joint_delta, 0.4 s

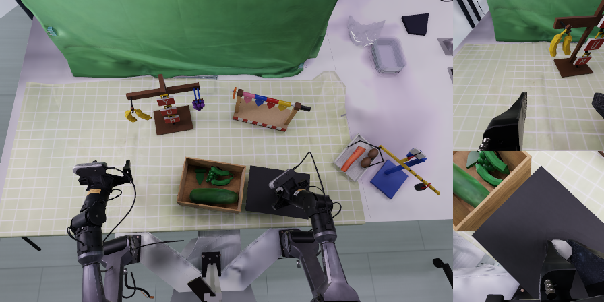R joints -5 51 -27 14 48 -45, 170 -248 103, 32 23 -92, 57 -82 0, 24. L joints 13 43 -27 -28 25 33, 255 313 192, 82 0 -57, 0 -100 1, 96. Camera 22 1 1045, 30 -7 -95, -4 -100 6

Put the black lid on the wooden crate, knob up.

R777527396362527849490 L500500500500500500501
